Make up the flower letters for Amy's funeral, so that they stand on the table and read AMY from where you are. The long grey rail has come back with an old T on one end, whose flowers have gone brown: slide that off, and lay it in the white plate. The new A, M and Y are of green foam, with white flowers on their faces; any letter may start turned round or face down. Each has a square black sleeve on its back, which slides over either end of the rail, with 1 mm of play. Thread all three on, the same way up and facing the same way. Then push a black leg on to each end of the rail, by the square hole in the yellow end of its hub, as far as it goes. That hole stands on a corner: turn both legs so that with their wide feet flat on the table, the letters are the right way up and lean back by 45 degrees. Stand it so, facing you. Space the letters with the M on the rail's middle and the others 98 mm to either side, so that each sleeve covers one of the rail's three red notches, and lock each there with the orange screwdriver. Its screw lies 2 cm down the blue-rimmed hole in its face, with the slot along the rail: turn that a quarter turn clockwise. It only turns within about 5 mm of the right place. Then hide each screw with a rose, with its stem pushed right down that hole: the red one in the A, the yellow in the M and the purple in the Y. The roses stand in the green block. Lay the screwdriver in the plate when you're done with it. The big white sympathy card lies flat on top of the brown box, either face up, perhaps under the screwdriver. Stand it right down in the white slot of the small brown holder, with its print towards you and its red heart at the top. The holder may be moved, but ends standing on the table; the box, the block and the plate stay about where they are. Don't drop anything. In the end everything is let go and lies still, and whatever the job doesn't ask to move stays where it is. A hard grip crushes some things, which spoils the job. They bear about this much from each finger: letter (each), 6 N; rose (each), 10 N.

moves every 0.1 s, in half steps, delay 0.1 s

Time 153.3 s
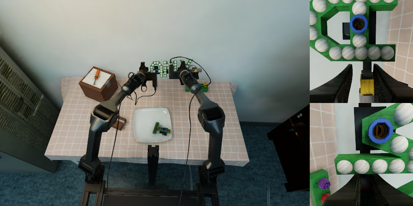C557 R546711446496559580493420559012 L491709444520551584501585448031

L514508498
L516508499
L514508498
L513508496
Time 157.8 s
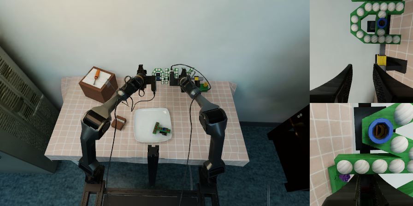C557 R549722435503565576496424565012 L489700429520551583501585447031

R487546450494500503490
R482558457491498502490
R480558464491498502490
R477566475490500501490
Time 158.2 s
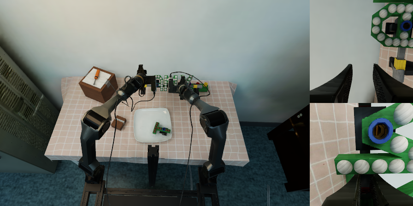C557 R547730427503568573498427568012 L489700429520551583501585447031

R475570485490500501490
R481560491492500500490
R486562491492500497490
R490560492492500497490
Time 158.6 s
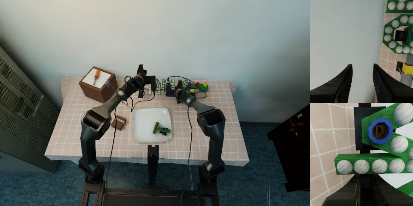C557 R544739426502570571500429570012 L489700429520551583501585447031

R493552493494500497490
R496548493494498497490
R499544493494498497490
R499540493496498496490
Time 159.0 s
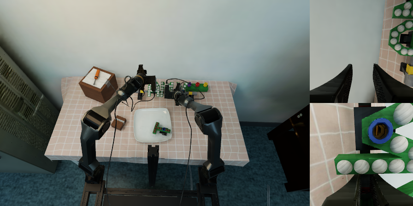C557 R542744426501571571501429571012 L489700429520551583501585447031

R503532492496500496490
R503530492496500496490
R503530492496500496490
R503530492496498496490
